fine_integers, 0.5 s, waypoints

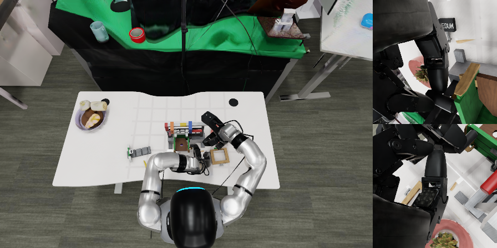R 300 -95 189, -36 79 -50, 62 -20 -76, 0, tips -7 85 123, 3 94 122, -44 50 62. L 308 -52 144, 100 1 -3, 3 2 100, 12, tips -14 -77 124, -11 -97 122, -52 -47 58. Camera 1 3 1077, 42 -2 -91, -8 -100 -2
30037,-9479,18902,-18695,-9427,-448,0,-730,8490,12288,322,9397,12160,-4376,5049,6205,30760,-5215,14368,12129,12517,11811,1197,-1385,-7690,12408,-1100,-9697,12232,-5159,-4746,5839

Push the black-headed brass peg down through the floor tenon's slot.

30028,-9487,18884,-18702,-9431,-467,0,-733,8522,12270,316,9421,12170,-4376,5049,6204,30708,-5056,13844,12140,12387,11783,0,-1390,-7656,12416,-1114,-9742,12247,-5159,-4746,5837
